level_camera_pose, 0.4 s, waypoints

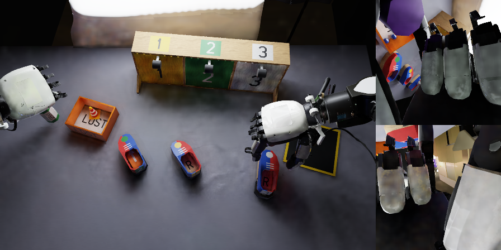R 198 666 205, -18 61 -77, 97 0 -23, 61, tips 38 115 70, 42 29 76, 22 73 5, 37 71 -9, 48 71 -25. L -351 600 327, 3 100 0, 79 -2 61, 30, tips 45 -99 70, 44 -42 73, 22 -72 11, 34 -72 -3, 47 -70 -18. Camera 726, 0 92 40, 100 0 0
R549667301482561423597500477061t500500500i500500500m500500500r500500500l500500500 L412650332503600500579498561030t500500500i500500500m500500500r500500500l500500500

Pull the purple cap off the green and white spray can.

R550667301482561423598501478066t500499500i500501500 L411655333501600499585500553010
